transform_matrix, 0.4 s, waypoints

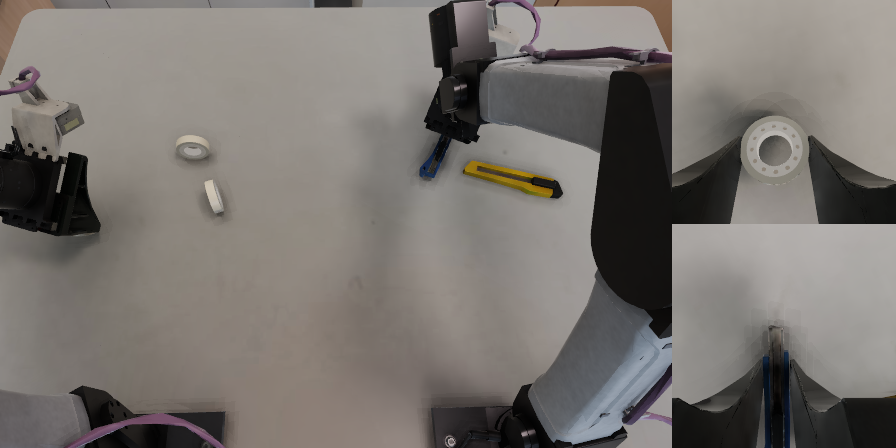R 447 -200 22, 56 -29 -78, -46 -89 0, 19. L 285 341 43, 36 -23 -90, -31 -94 12, 47. Camera 44 -1 580, 39 -2 -92, -2 -100 1
right matrix: 0.693 -0.458 0.556 0.447 -0.354 -0.889 -0.291 -0.200 0.628 0.005 -0.778 0.022; gripper: 0.019
left matrix: 0.882 -0.310 0.356 0.285 -0.237 -0.943 -0.233 0.341 0.408 0.121 -0.905 0.043; gripper: 0.047

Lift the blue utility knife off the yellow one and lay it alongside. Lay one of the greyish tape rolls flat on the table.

right matrix: 0.698 -0.463 0.546 0.446 -0.355 -0.886 -0.297 -0.201 0.621 0.014 -0.783 0.018; gripper: 0.040
left matrix: 0.631 -0.533 0.563 0.287 -0.300 -0.838 -0.456 0.328 0.715 0.119 -0.689 0.046; gripper: 0.002
